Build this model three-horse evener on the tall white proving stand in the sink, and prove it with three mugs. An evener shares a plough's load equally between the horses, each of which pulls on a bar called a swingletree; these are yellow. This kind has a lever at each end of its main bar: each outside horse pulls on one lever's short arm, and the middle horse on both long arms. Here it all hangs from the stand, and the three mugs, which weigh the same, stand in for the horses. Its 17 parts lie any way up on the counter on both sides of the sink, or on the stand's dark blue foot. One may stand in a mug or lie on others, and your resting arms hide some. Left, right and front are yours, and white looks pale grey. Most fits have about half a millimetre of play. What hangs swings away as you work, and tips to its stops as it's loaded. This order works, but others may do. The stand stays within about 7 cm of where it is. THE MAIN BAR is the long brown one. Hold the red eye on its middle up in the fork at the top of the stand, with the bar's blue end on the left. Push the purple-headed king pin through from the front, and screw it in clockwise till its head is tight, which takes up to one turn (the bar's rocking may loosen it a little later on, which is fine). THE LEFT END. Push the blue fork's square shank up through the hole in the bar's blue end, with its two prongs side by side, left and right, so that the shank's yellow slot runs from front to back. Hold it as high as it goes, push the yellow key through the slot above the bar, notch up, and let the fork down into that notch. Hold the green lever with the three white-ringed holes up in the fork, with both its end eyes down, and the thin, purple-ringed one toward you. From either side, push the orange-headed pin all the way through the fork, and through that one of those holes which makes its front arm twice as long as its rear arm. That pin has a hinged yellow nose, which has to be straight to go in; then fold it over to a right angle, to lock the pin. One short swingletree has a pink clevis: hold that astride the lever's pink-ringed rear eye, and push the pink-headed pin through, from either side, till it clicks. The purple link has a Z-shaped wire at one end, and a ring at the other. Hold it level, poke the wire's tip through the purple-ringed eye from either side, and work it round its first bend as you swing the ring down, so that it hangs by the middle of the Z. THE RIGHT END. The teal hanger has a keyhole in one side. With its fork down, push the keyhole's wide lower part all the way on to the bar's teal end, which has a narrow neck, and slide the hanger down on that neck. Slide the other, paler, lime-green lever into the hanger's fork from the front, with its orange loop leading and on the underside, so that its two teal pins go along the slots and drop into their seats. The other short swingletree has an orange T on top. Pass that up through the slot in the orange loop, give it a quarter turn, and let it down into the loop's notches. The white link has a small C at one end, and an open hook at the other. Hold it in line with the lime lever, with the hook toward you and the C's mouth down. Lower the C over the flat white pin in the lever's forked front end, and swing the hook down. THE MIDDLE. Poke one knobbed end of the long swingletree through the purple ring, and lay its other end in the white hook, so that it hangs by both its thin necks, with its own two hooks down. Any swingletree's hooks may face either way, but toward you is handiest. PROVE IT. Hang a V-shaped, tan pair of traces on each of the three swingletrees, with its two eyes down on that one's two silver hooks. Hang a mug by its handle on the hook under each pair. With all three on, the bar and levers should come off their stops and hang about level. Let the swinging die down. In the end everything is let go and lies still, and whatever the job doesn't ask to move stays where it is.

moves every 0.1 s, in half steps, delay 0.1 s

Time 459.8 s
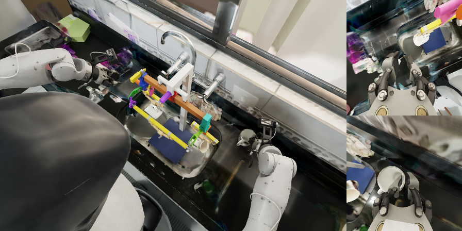C564 R595711330505571570598510483008e551673216 L434687386560576525543495410019e337614324

R501460504
R501480504
R500492503
R500492503
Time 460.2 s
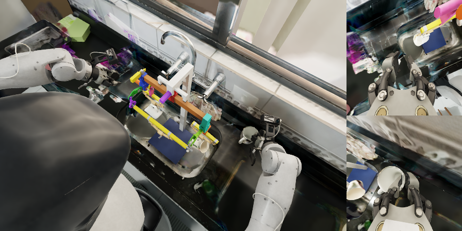C564 R596706330505571570598510483008e552672215 L434687386560576525543495410019e337614324

R500492503
R500494503
R500496503
hold
hold
